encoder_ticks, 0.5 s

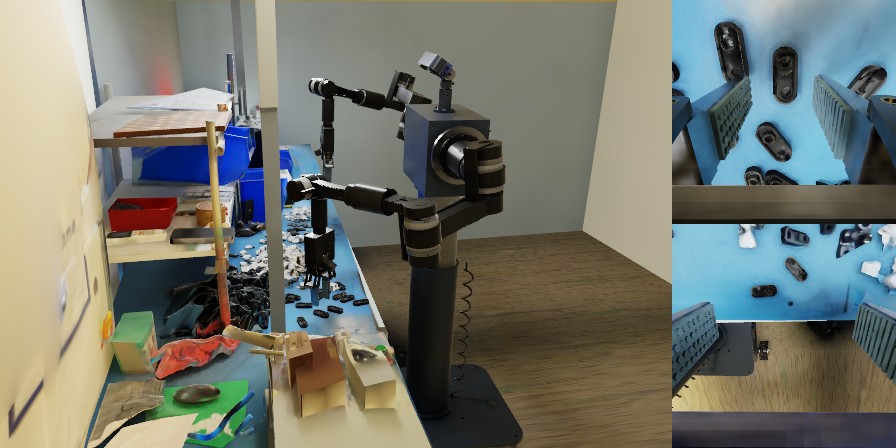R joints 18 5 -113 98 104 28, 324 -430 233, 2 1 -100, 1 -100 -1, 84. L joints 7 55 -86 95 -86 -10, 403 219 57, 0 0 -100, 66 76 0, 43. Camera 521 1776 857, -10 -93 -34, -99 10 0
2248,2103,765,3164,3236,2370,84,2129,2678,1071,3133,1073,1929,43

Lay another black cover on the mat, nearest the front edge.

2248,2103,765,3164,3236,2370,84,2175,2674,1080,3167,1104,1934,36
